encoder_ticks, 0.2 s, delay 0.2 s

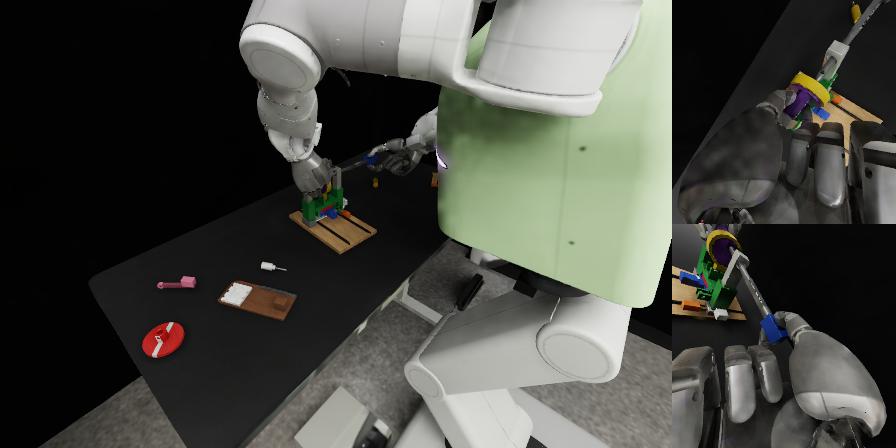R joints 65 -63 -3 94 32 -14 -7, 465 -188 151, 58 81 0, 1 -1 100, 20, tips -43 -82 195, -42 -110 196, -24 -79 96, -4 -83 91, 16 -88 80. L joints 108 -19 -46 71 89 -38 -34, 502 34 151, 39 -76 -51, -72 9 -69, 17, tips -42 81 194, -42 107 195, -25 76 99, -5 79 94, 14 82 85. Camera -67 610 564, 53 -62 -57, -76 -65 0
2792,1334,2014,3115,2415,1888,1968,20,-43,-82,195,-42,-110,196,-24,-79,96,-4,-83,91,16,-88,80,3272,1831,1525,2855,3061,1617,1660,17,-42,81,194,-42,107,195,-25,76,99,-5,79,94,14,82,85

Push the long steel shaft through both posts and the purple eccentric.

2792,1339,2015,3120,2420,1876,1976,0,-44,-81,195,-42,-110,196,-24,-79,96,-4,-83,91,16,-88,80,3272,1832,1524,2854,3061,1617,1659,0,-42,81,194,-42,108,195,-25,76,99,-5,79,94,14,82,85
